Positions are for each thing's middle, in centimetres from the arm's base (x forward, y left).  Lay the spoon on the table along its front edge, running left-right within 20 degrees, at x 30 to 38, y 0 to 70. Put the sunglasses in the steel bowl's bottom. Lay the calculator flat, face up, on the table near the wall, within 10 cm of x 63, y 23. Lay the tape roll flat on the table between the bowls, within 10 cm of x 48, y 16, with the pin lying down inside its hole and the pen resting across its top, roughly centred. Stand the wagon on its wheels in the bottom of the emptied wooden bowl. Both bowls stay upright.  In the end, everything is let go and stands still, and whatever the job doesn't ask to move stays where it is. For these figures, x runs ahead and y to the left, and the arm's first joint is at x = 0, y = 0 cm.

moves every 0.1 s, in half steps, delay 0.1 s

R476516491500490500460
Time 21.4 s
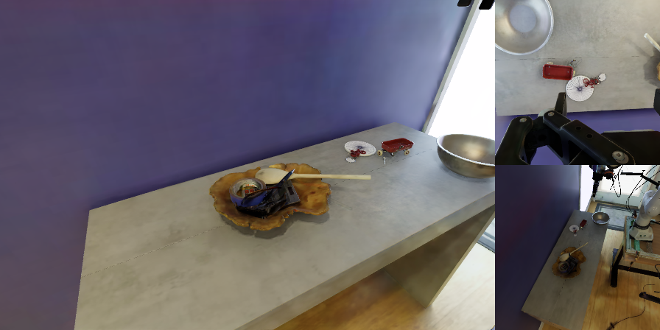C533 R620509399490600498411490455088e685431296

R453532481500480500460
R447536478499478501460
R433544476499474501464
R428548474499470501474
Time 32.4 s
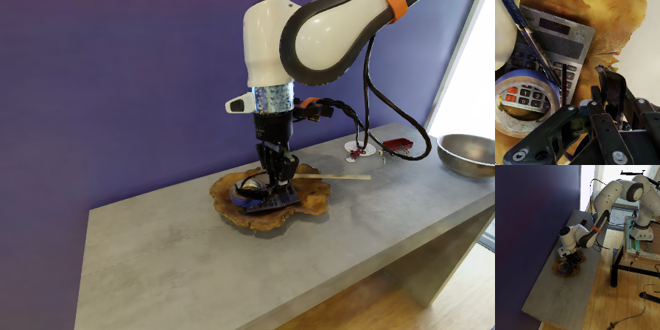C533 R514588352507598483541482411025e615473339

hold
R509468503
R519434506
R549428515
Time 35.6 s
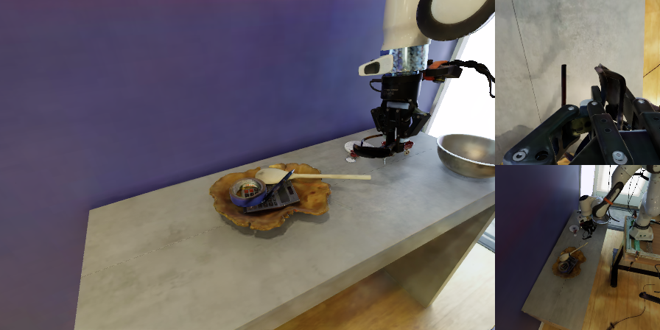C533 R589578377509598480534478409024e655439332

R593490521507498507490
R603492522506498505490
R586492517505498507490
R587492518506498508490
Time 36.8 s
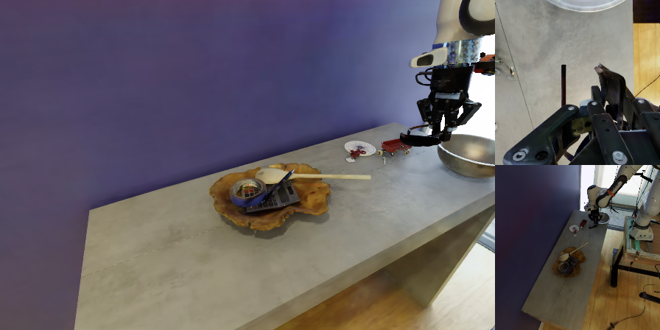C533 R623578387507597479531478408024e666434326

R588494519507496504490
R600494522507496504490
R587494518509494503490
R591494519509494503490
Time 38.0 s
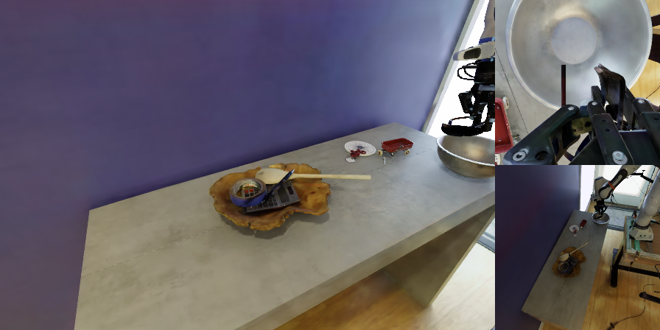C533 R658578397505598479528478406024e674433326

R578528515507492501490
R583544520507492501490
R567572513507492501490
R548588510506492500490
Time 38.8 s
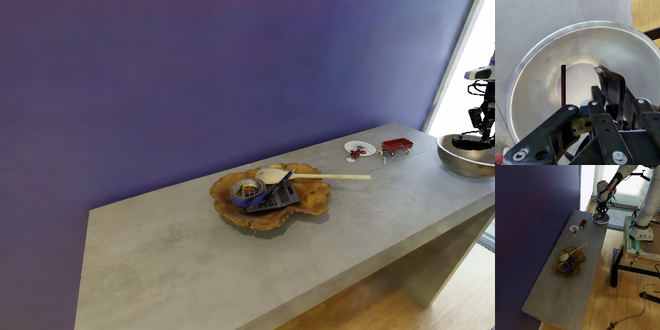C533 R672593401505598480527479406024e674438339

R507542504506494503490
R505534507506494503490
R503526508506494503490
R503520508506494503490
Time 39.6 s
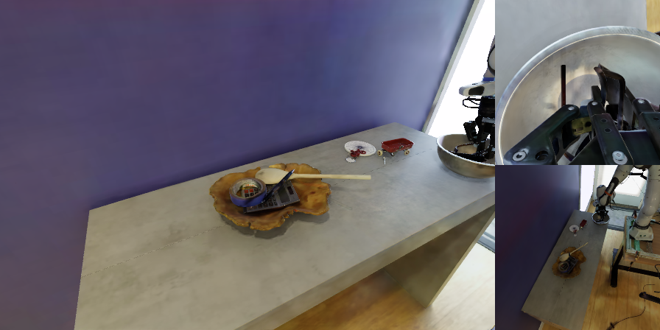C533 R672602400506598480528479406024e672442347

R502512504504494504490
R502506504504496504490
R500502506506496505490
R500500506506496505490
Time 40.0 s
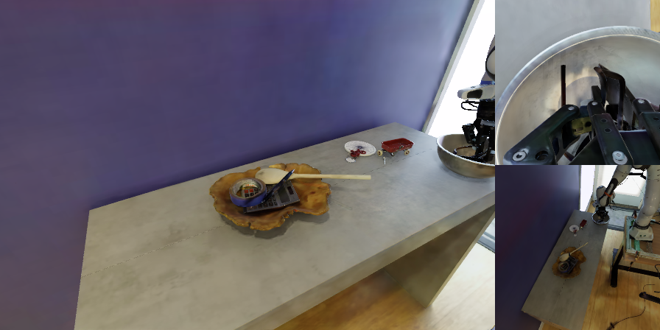C533 R672604400507598479528478406024e672443349

R502500504507496504490
R503500500506496503490
R503500497503498503514
R501500493501498501514
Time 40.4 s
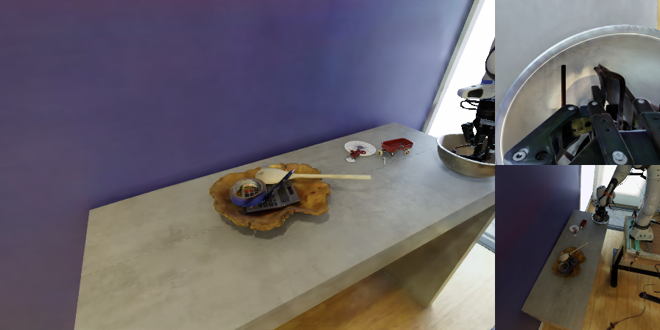C533 R672604402505598482530481406024e672443349

R501498493501500501514
R500498494500500500508
R498496496
R499496499
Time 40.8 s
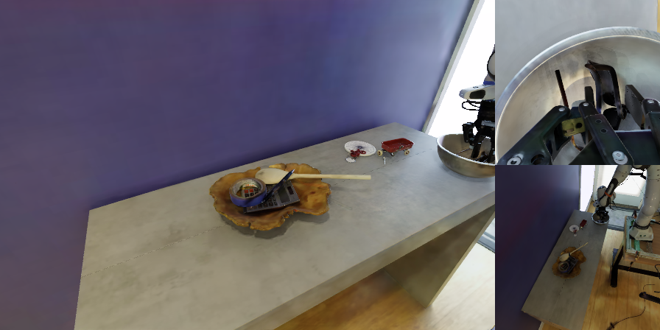C533 R673604401505598482530482406038e672443349

R499496499
R500496500
R500496500
R500496500
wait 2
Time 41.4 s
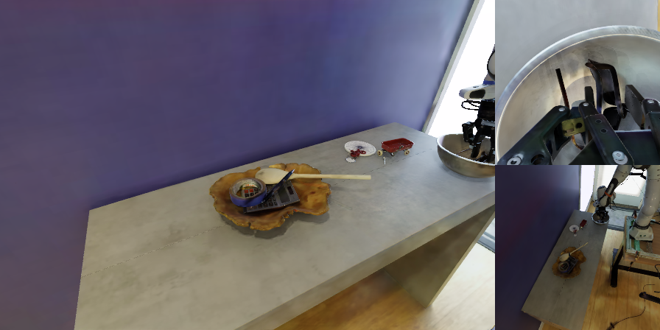C533 R673604401505598483530482406038e672443349

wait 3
R500464497
R500430497
R478398509503500500500
R457376523
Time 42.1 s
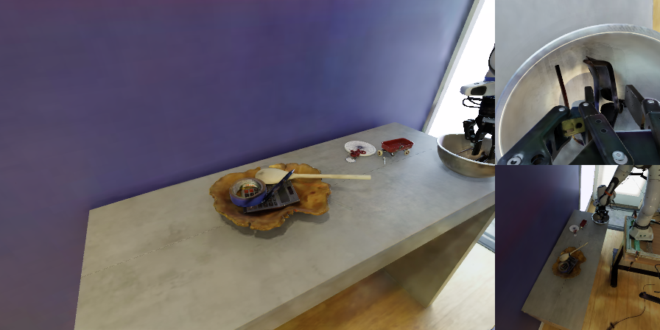C533 R672600401504598482530482407038e673441345

R435402532508500500532
R421436538508500500532
R413470544508502500530
R438494535504502498521
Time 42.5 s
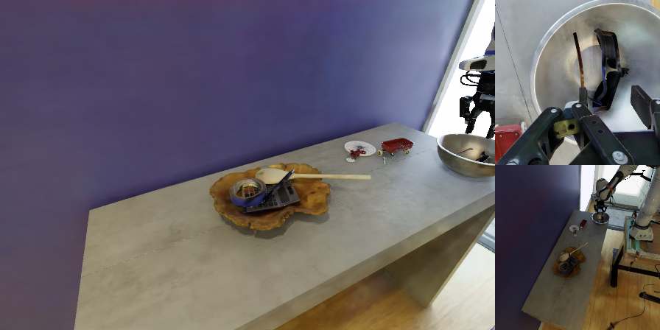C533 R663586406503599487532487406054e674436334

R435506541503504497511
R430512549504506498500
R417514560506506500500
R431516551503504500500
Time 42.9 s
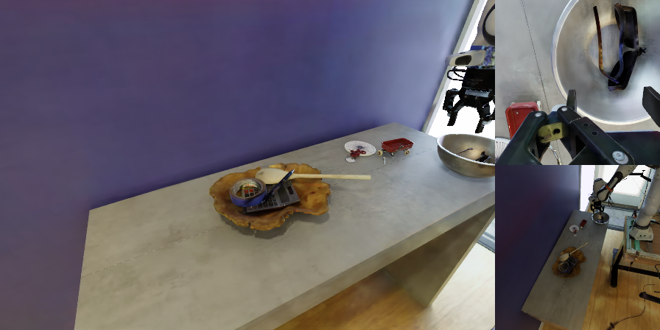C533 R654584410502599490532490406070e672436334

R427518555506504500500
R424520558507506501500
R412520566507506501500
R429520556507506501500
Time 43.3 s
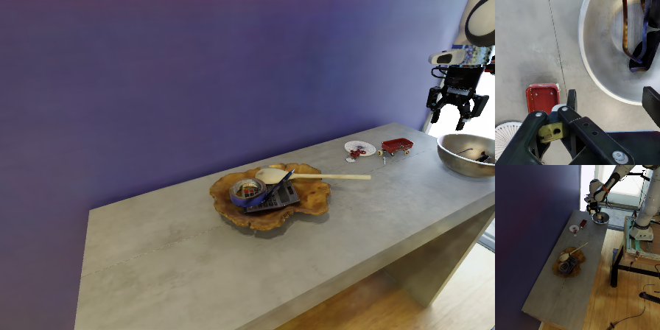C533 R645583415502600493533493406070e669438338

R424524558507504501500
R429528556507504501500
R429528556507504501500
R434530553507506501500
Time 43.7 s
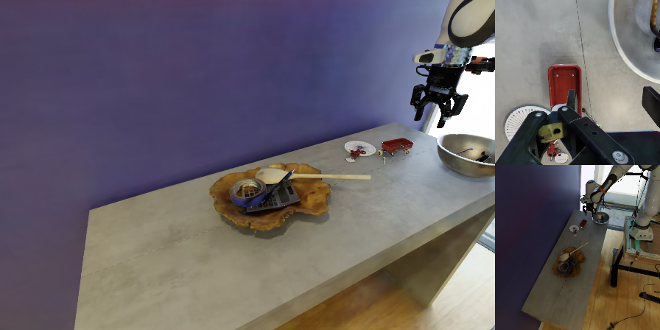C533 R635584421501600495533495406070e666440341

R445528547507506501500
R459536538506504500500
R470540532506504500500
R477544528504504498500
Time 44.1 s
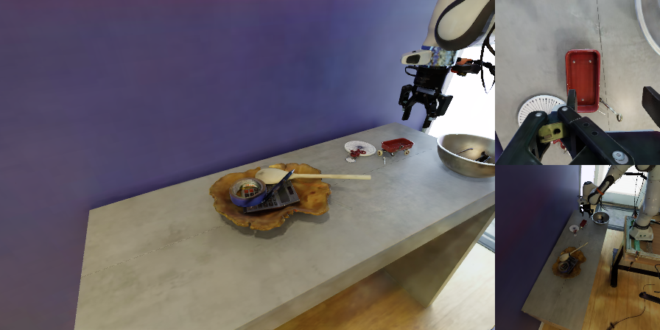C533 R629585424500600497532498405070e663442345

R478544526
R480542525
R480540525
R480540525
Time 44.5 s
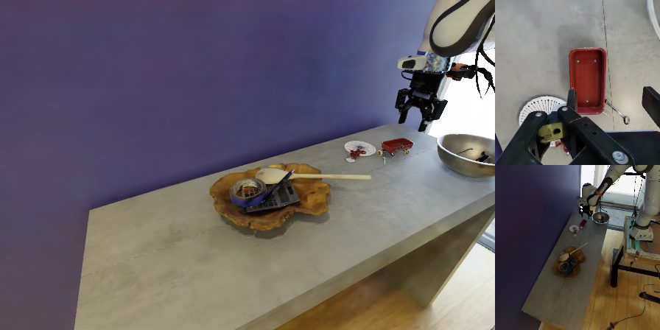C533 R628588425500600498532498405070e662444347

R481536523
R482530522
R485526519
R487522520
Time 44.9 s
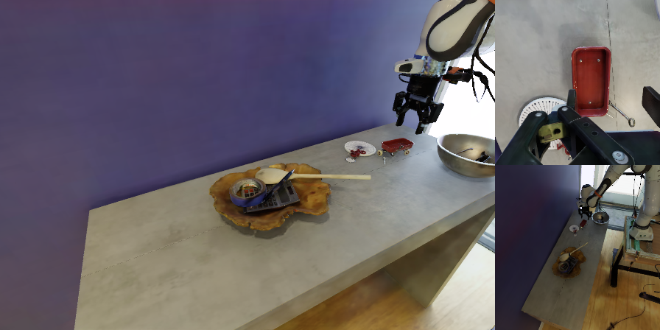C533 R627591426500600497532498405070e661445349

R488520519
R491518516
R495514512
R499508507
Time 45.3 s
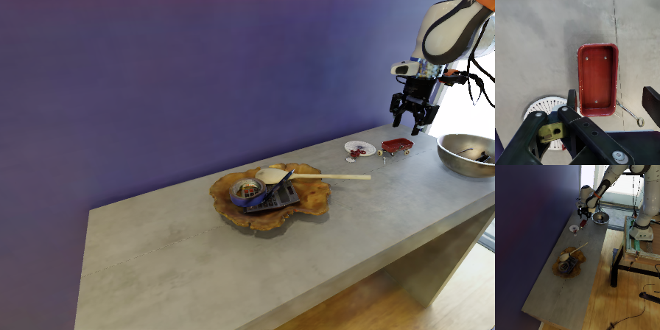C533 R625592427500600499531499405070e660447351

R503502506
R504498501
R506496500
R504496498
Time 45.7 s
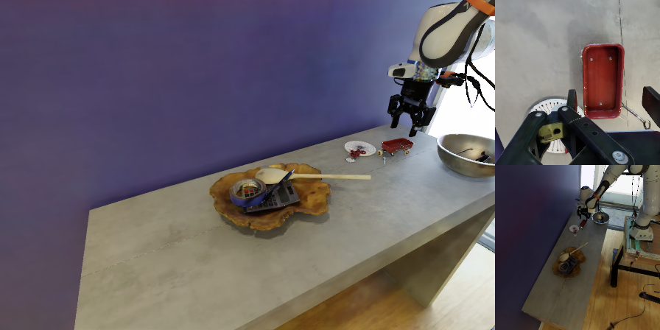C533 R625594429500600499530499405070e659448352

R503496497
R501496496
R501496496
R501496496
R501496496
R503496497
R501520499
R501542501
R501552501501500501500
R501560501
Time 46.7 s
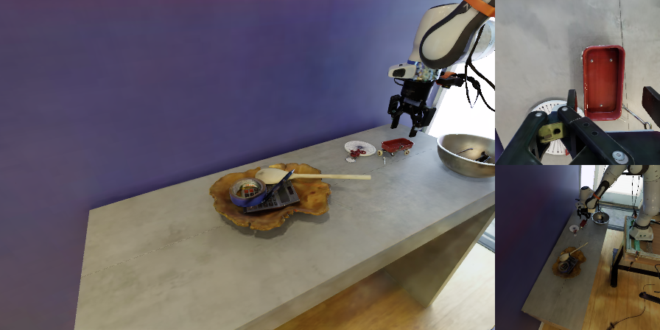C533 R625595429501600499530499405070e659448353

R503556500
R503550500
R501544501
R500542503
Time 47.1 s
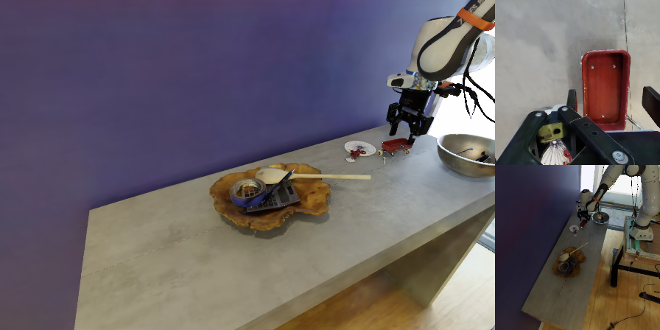C533 R625601428500600500530500405070e657451356

R500532503
R499524504
R499518504
R499514507
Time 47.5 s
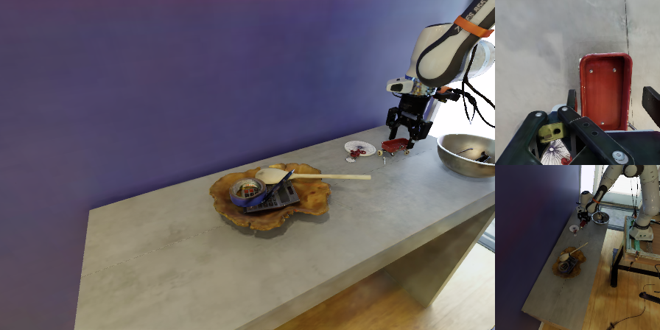C533 R625604428500600500530500405070e657453358

R499512507500498500460
R499512507500498500460
R499512507500498500460
R497510506500500500460
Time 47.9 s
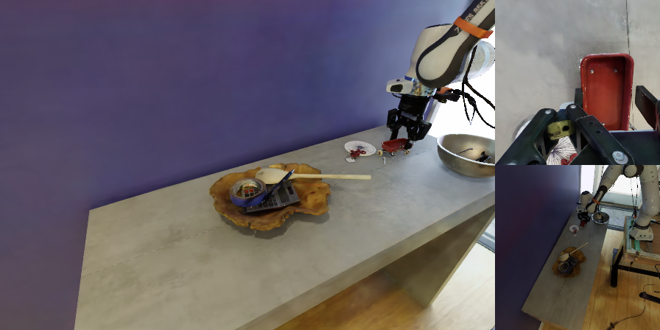C533 R625605428500600500531500405054e657453358

R499510504500500500460
R501510501500500500460
R507498504499500501460
R514486508
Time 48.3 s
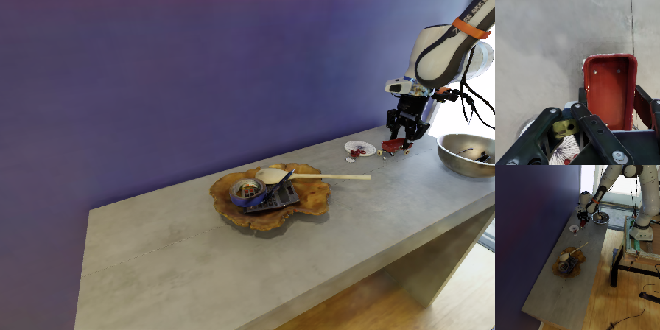C533 R625605429500600500531500405050e657454358

R519476512
R520468513
R514468508
R507470501
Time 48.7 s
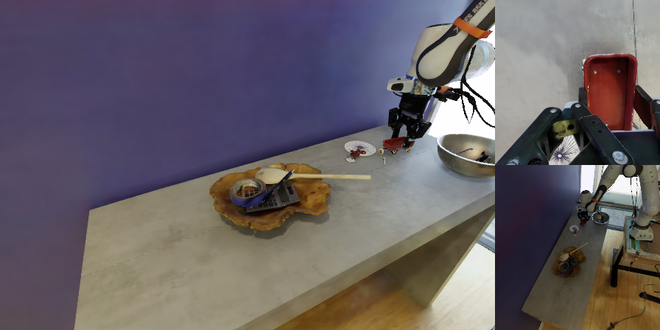C533 R628605431500600501529501404050e658454359

R501474493
R498474490
R498474490
R500476492
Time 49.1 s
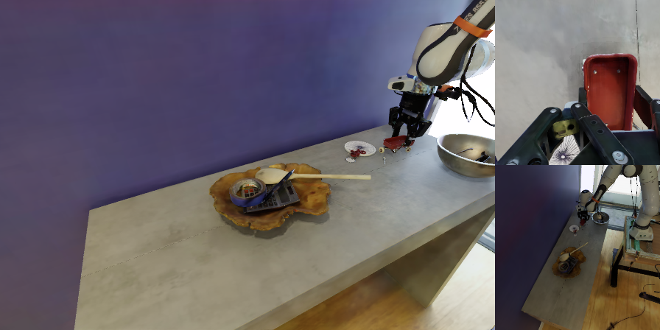C533 R628604432500600501530501405050e658454359

R501478493
R501486493
R503494494
R501502493
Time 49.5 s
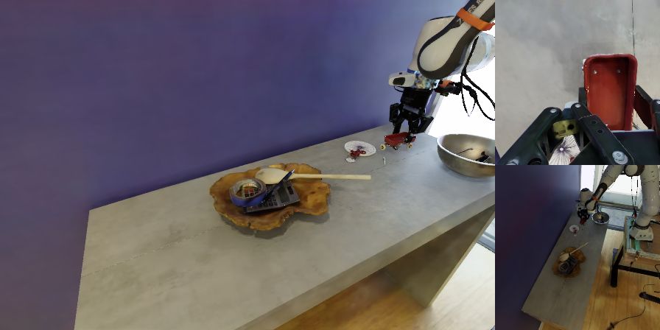C533 R628601432500600500531500405050e659452357

R501506493
R500506494
R498504496
hold
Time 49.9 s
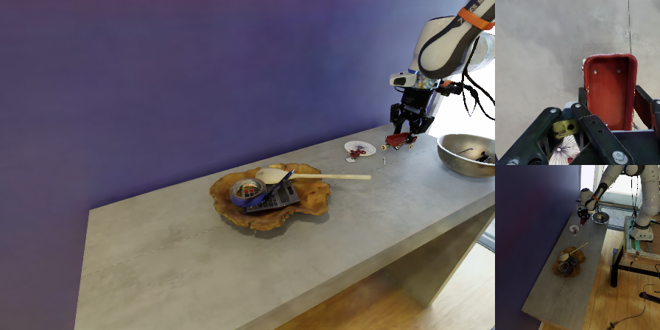C533 R628601431500600499531499405050e659452357

hold
hold
hold
hold
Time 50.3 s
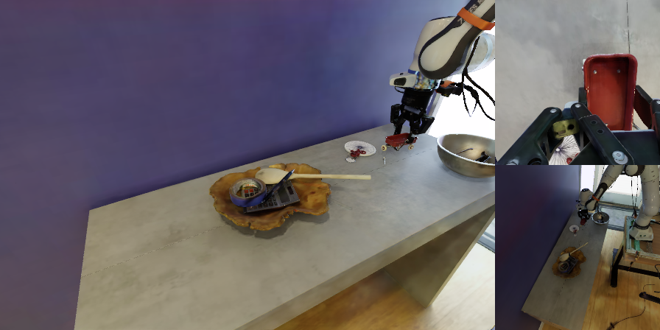C533 R628601431500600499531499405050e659452357

hold
hold
hold
hold
hold
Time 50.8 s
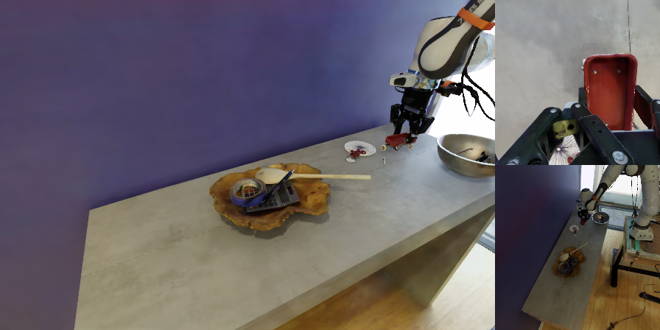C533 R628601431500600499531499405050e659452357

hold
R516502515
R531502526
R539502534
R538502535
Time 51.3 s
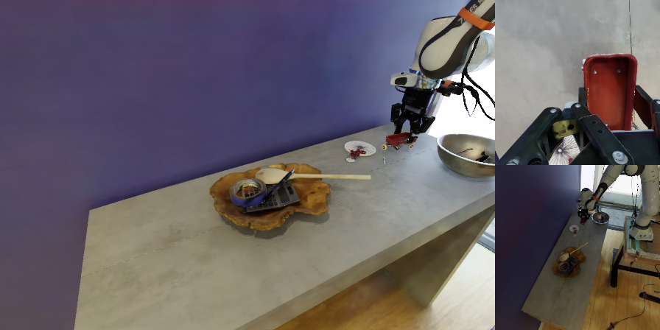C533 R630601432499600500531500405050e660452357

R532506536
R524510533
R517514529
R515516528
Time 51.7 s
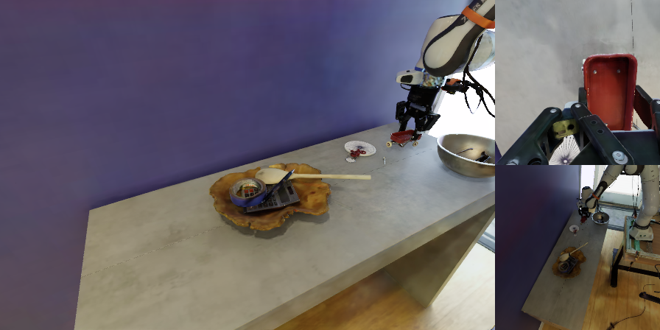C533 R635600435499600501531501405050e662452358

R511516524
R508520521
R505524518
R503528517
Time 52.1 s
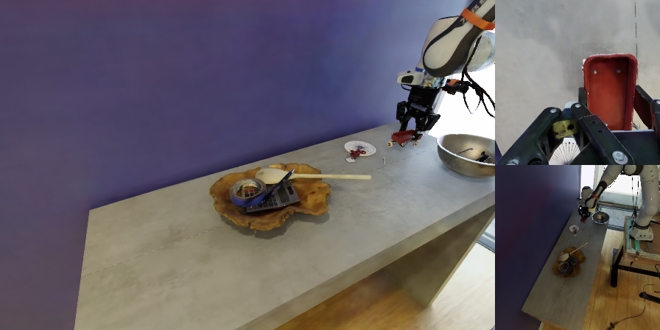C533 R636601436499600500531501405050e662453359

R502526515
R502520515
R502516518
R502512518
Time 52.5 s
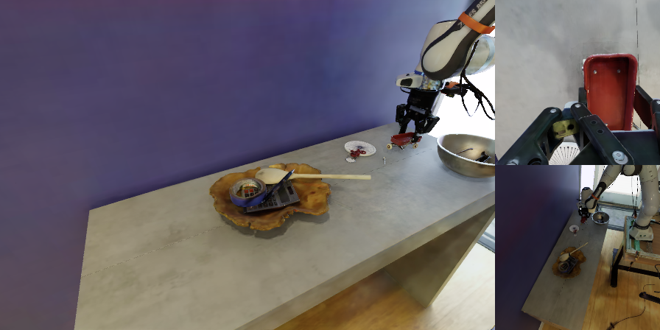C533 R636603436499600500531500405050e662454361

R502510518
R503510517
R503510514
R503508508500500497522
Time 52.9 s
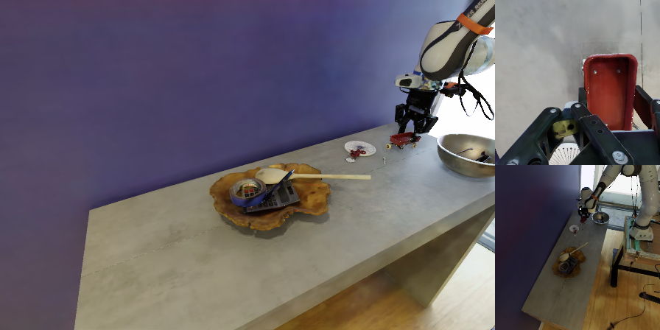C533 R636604437499600500531500405050e662455361

R502506504500500497522
R500502500500500497522
R500498497500500497516
R500498497500500497506
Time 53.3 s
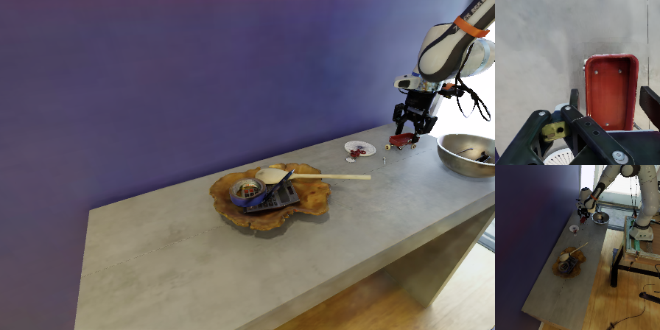C533 R636605439499600500530500405069e662456362

R500498494
R501498496
R501498496
R504498496
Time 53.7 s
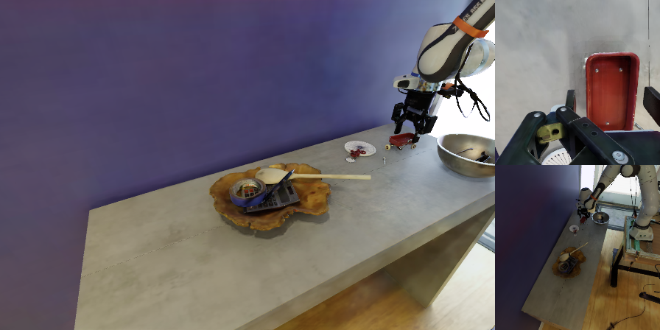C533 R636605439500600500531500405072e661456362

R504498496
R504498496
R501498496
R501498496
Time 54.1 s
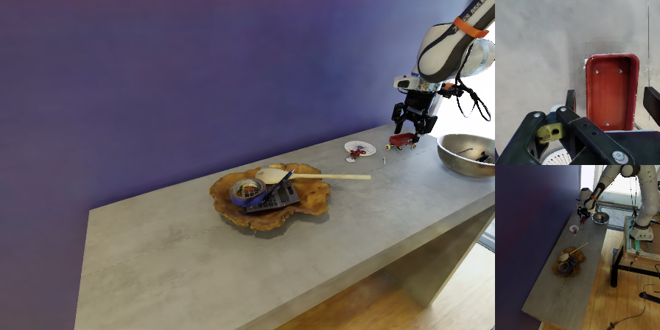C533 R636605439500600501531500405072e661456362

R501498496
R501498496
R500498497
hold
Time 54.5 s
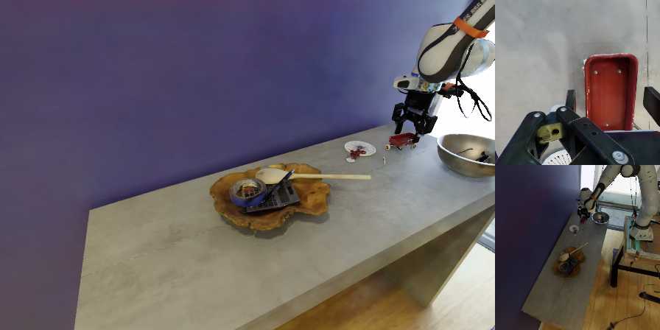C533 R637605439501600500530500405072e661456362

hold
R497466494499496501500
R491432492499492501500
R477418481501476501460
R462414470501462501460
R453436456500450503460
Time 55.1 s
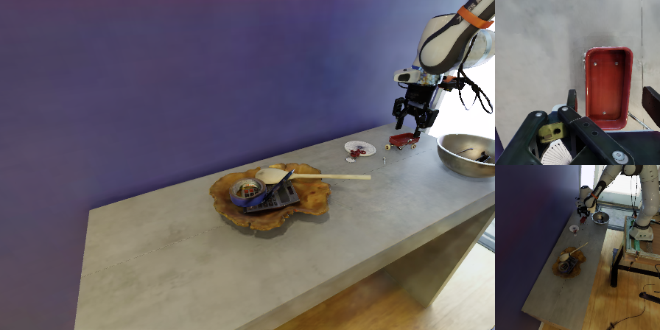C533 R635598438501600500534500406065e662453359

R451460449499444501470
R453482451499442501480
R454494452499442501490
R454500455499442501500
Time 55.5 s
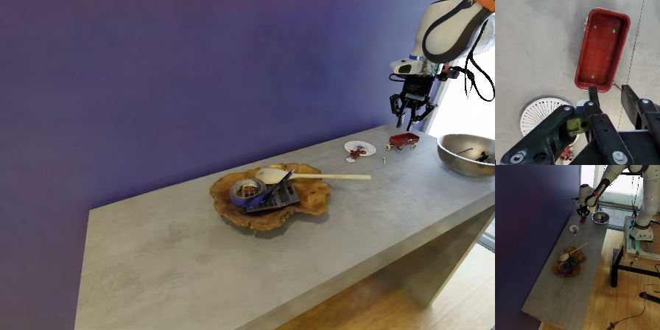C533 R627591432501600500556499417030e662448353

R452498458500442503500
R450498459500440503500
R449496461502440504500
R449496464502444504500
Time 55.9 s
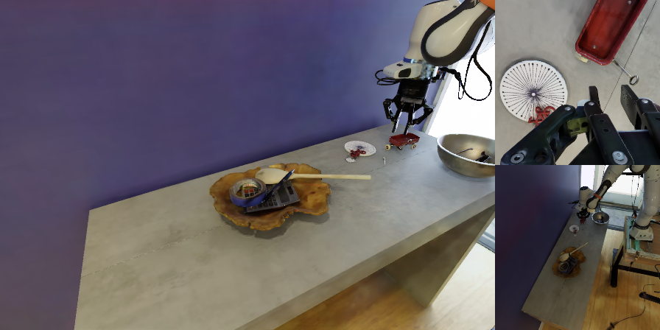C533 R620592426502600499576498435029e661447352

R455498469502450504500
R461500475502456504500
R472506483502466504500
R480512489502474504500
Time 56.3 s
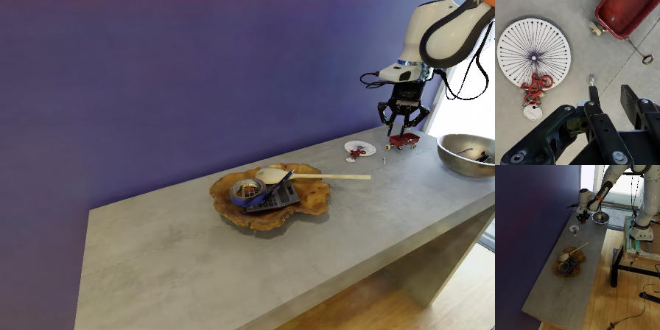C533 R614592421502600499588498453029e660447351

R486516495502480504500
R486520498503482506500
R482524499503484506500
R479526499503484506500
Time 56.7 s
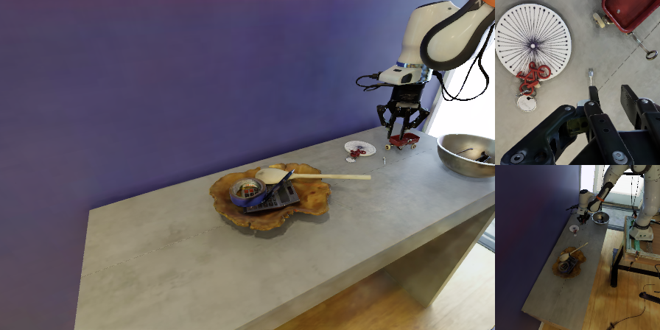C533 R613593419503600499591497460029e660447351

R479526502502486507500
R479522505503488508500
R482516508503492508500
R483512509503492508500
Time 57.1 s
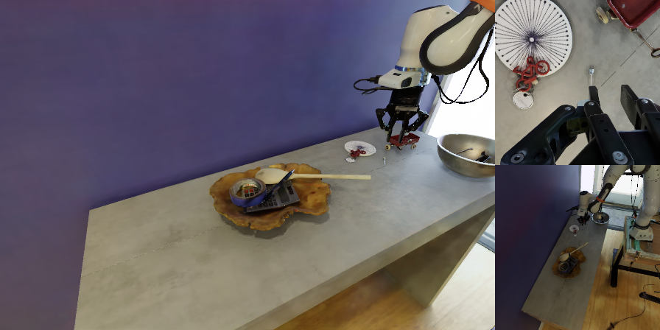C533 R613595418503600498593496463029e659447352

R485510510503492508500
R485510510505492507500
R488510508503496506500
R492508503
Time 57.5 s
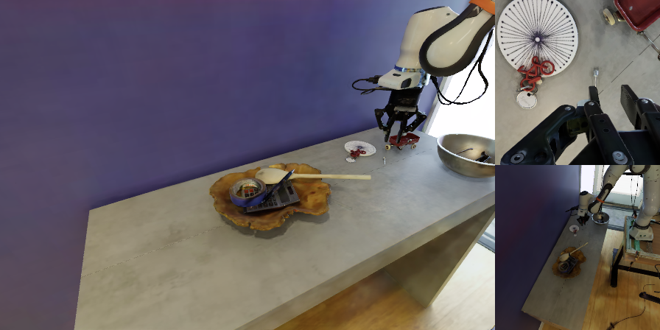C533 R611595419501600500594499465029e659448352

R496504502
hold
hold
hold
